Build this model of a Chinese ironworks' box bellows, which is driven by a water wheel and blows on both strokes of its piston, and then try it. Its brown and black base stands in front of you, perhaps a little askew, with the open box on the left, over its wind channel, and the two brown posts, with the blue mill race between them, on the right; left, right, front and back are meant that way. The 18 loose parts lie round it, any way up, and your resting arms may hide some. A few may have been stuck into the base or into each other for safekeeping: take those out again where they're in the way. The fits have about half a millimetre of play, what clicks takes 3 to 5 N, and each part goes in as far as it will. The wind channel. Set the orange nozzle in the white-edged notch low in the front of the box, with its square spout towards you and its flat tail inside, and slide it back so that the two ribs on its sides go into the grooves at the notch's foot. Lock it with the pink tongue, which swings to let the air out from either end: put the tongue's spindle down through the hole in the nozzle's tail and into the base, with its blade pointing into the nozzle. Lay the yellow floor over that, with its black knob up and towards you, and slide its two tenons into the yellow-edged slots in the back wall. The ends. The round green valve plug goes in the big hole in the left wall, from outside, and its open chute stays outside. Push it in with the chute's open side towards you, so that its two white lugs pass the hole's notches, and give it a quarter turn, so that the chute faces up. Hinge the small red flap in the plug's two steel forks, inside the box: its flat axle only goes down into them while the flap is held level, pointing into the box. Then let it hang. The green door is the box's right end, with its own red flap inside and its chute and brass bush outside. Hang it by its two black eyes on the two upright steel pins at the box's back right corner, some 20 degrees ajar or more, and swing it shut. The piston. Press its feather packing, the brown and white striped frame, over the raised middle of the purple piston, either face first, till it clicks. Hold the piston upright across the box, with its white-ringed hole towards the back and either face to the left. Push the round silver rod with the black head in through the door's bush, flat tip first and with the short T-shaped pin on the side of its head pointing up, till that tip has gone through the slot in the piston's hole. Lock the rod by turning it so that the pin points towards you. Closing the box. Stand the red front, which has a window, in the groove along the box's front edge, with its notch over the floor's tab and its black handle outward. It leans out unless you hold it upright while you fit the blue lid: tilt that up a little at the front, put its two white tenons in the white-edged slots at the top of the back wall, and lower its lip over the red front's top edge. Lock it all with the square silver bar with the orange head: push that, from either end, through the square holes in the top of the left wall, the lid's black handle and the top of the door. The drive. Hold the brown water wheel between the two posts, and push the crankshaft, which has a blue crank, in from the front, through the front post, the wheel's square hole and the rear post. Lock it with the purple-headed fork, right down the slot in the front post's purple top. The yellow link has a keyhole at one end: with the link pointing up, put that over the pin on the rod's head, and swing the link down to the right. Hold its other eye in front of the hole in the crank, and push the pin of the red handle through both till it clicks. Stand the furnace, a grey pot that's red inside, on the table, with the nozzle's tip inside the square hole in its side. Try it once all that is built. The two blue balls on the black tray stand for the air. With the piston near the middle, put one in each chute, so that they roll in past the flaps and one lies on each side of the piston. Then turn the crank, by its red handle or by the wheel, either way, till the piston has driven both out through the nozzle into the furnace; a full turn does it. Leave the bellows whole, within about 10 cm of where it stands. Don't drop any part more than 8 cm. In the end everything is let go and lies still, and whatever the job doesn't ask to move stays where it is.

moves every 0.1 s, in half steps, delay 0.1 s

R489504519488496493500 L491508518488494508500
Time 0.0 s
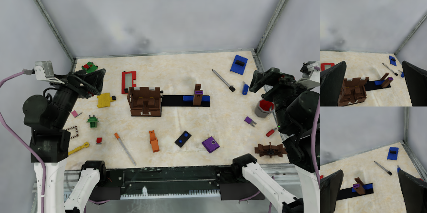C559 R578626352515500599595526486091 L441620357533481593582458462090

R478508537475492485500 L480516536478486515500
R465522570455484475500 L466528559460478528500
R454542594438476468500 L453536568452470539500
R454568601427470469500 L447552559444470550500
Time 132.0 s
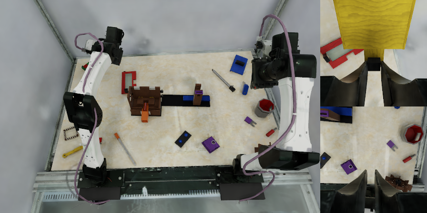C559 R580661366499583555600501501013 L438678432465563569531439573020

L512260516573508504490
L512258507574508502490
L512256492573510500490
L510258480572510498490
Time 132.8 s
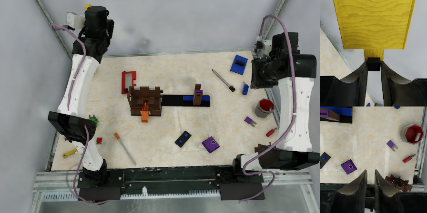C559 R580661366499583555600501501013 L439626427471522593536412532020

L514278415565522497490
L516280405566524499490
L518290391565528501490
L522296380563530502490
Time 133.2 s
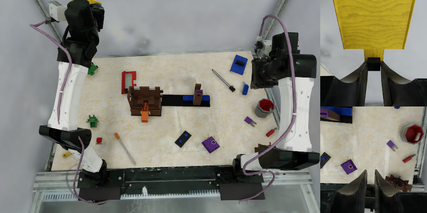C559 R580661366499583555600501501013 L439600413478499598536407507020

L528308366561536506490
L535320358558538509490
L551348346551546517490
L562370336547554524490
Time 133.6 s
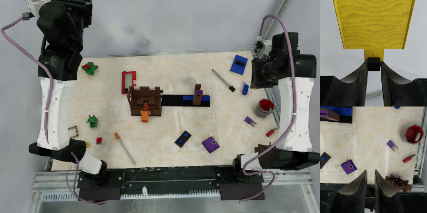C559 R580661366499583555600501501013 L441583396491482598538408487020

L581426338532564529490
L595478344517570534490
L584506399506554530490
L565514455502538523490
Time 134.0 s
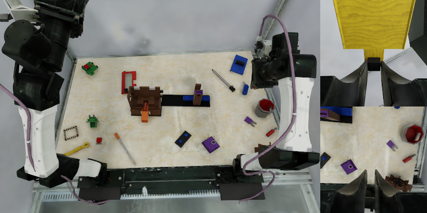C559 R580661366499583555600501501013 L449574371519471594540415466020

L544512503501520515490
L533508517503514510490
L528504520504510507490
L522492509507510505490
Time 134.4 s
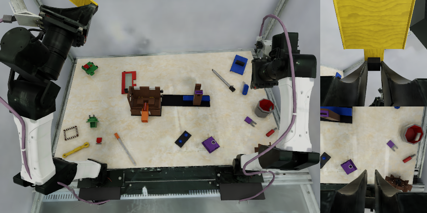C559 R580661366499583555600501501013 L452578371526476593542416466020

L515482504511508504490
L509478500510504502490
L502476495511502499490
L497476490510500497490
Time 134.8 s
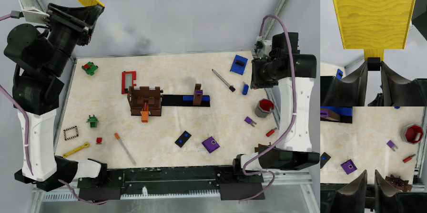C559 R580661366499583555600501501013 L455579373530476592544417464020

L494478487507500496490
L495484489
L496490491
L496496495
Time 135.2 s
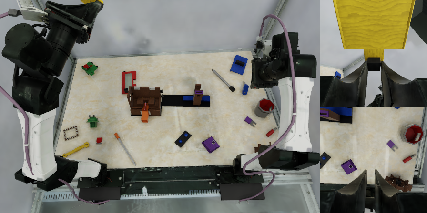C559 R580661366499583555600501501013 L455576371530472591543418461020

hold
L498504501
L498504501
L498504501
L498504501
L499506503
L499506503
L499506503
L499506503
L501506502
L501504502
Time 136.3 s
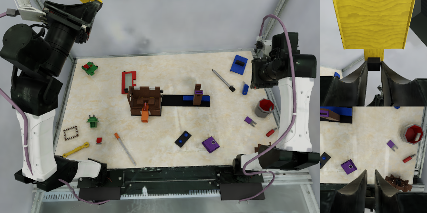C559 R580661366499583555600501501013 L455576371530472591542418461020

L499504503
hold
L523546482487512509490
L549592463473528518490
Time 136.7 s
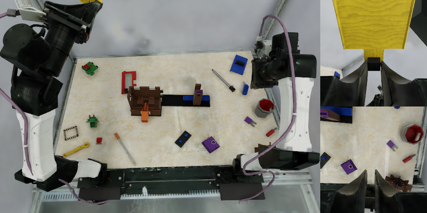C559 R580661366499583555600501501013 L455576371531473591542418462020

R478476506508498512540 L563640456458534523490
R460450513515498526540 L568664458451538526490
R430408507531484532540 L563678474446530526490
R406384495539470534524 L556688491443524525490
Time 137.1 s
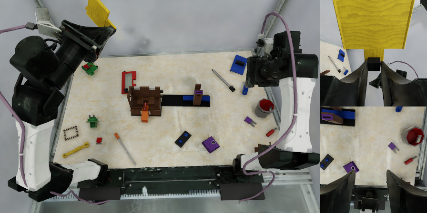C559 R578655368494579561600506501056 L463596364546496589545415473020

R391388473540448518519 L547692501444514527490
R382396455541434502508 L538690506446508526490
R389422445537426484500 L528682511451502528490
R403444447537424471500 L517676516457494530490
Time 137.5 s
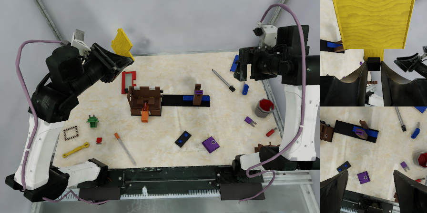C559 R561639365472564572595508530075 L470625364551528581555417493020

R418472460531424458500 L509674522461490535490
R428490475529428450500 L506672526466490539490
R430506490528432444500 L503676530468492544490
R428518499529434441500 L503682534468494549490
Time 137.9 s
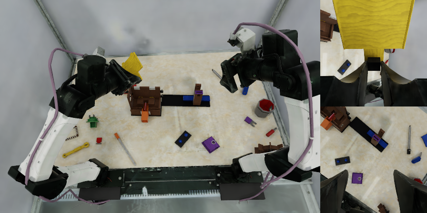C559 R546636358454560565574485565075 L472650366542551575568428511020

R423532506527436438500 L502686528469502555490
R415544513527436438500 L499684521471508559490
R402554514527436438500 L494682510472518561490
R395558513528436439500 L492682502471524563490
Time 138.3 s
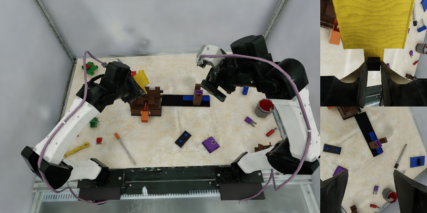C559 R532642355451569553538462584075 L473678369528573562584450520020

R384564503531436440500 L488680488466534563490
R378570497532438442500 L485678478464540562490
R376578487532442447500 L480660468463542556490
R376584483533446453500 L474644461463544552490
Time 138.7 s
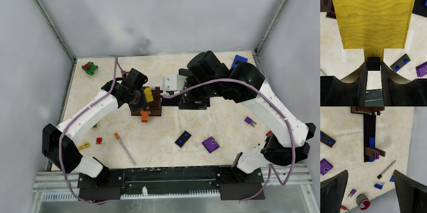C559 R513655352455578543493448585075 L473704367514590542597479512020

R380590478532452460500 L477606471470538539490
R382594473530458465500 L477578480476530532490
R387602478526468476500 L481548503484522521490
R390608480523476482500 L486528520487514515490
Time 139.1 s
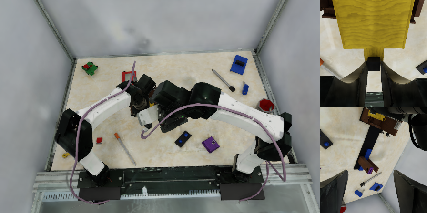C559 R496671345461583540460445574075 L472717365505595530600494500020

R398620496521490492500 L489512537493510508490
R402624508519500502500 L492502546495506504490
R410632526518512509500 L489500532495504504490
R415634540518518514500 L491502518495504504490
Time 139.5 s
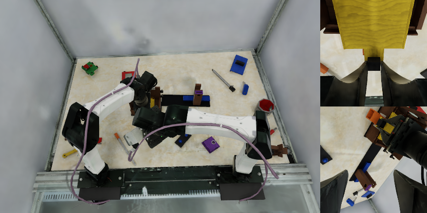C559 R484693343466583543452445568075 L472718373504595530600496497020

R424632549519524515500 L492506502494506505490
R433634550520526514500 L490506494493504504490
R450612544520524513500 L490506494493504504490
R463590538520520510500 L490506494493502504490
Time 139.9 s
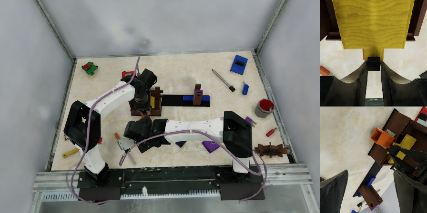C559 R475717348469580551458441568075 L472718373505595530600496496020

R476546528517514512500 L490506494493502504490
R486514520512510512500 L491506495493502504490
R493498512509508509500 L494504496
R498496510507506505500 L496502497
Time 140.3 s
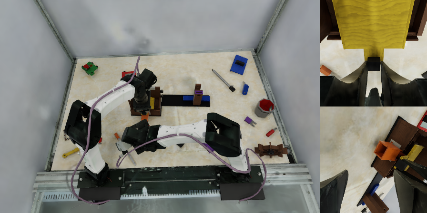C559 R471723351468577556462436567075 L471719373504596527600498496020

R504498507505506502500
R505500506505506502500
R507502505504504500500
R506502504
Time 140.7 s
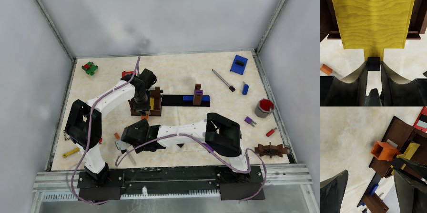C559 R471722351468575558465434566075 L471719373503597526600498495020

hold
hold
hold
hold
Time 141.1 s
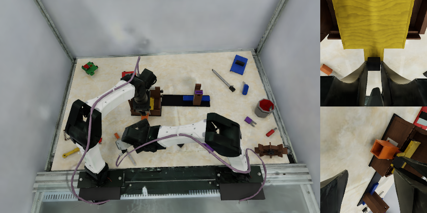C559 R472723352469575559465434566075 L471719373503596526600498495020

L500502504498500501490
L502508508496502500490
L500510509494502501490
L499514507494502501490
L498512501494502501490
L500508500496504500490
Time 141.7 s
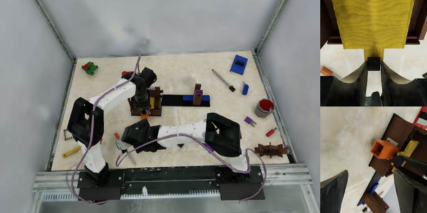C559 R472723352469575559465434566075 L471720375503597524600498495020

L499506498
L499504498
hold
hold
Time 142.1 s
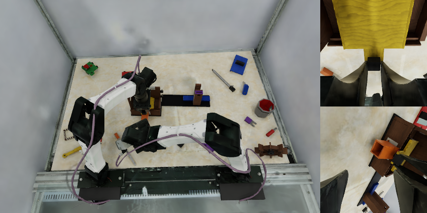C559 R472723352469575559465434566075 L471721375504597524600498494020

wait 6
L500502500
L501504502498500501490
L501506502
L501504502
hold
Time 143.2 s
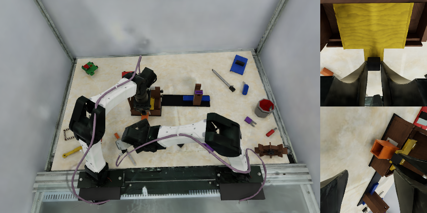C559 R472723352469575559465434566075 L471722375503597522600498493020

L501502502
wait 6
L501502506
L502504513
L502502513
L501502511
L500502509
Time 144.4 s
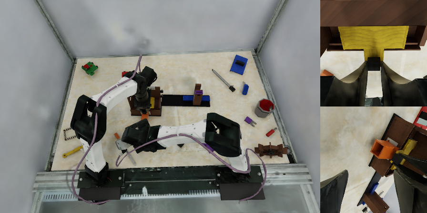C559 R472723352469575559465434566075 L471722377503597522600498494020

L499502507
L500502509
L502502508
L503502510
